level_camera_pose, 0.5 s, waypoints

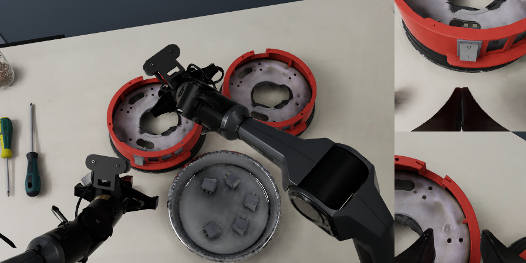R -76 746 462, -26 78 57, 81 -14 57, 43. L -179 781 255, 13 76 64, 98 -1 -18, 0. Camera 852, -4 90 43, 100 4 0
R481686366474578557581486557043 L455695314513576564598499482000

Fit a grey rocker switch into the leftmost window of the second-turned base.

R486686369477580555584488553044
